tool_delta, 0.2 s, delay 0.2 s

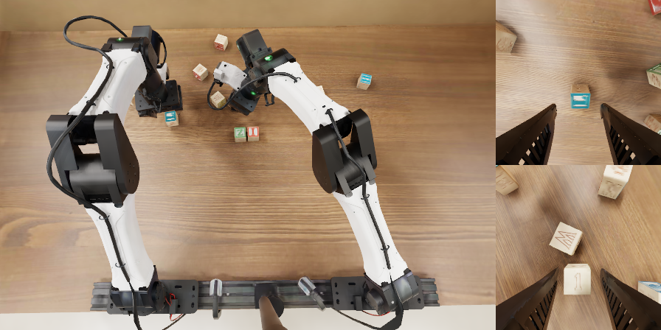R -40 764 438, -43 89 17, 38 1 92, 57. L -222 731 385, 2 100 3, 98 -2 18, 57. Camera 786, -1 95 31, 100 1 0

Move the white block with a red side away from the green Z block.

R498500503500499500501 L500500498502500501501
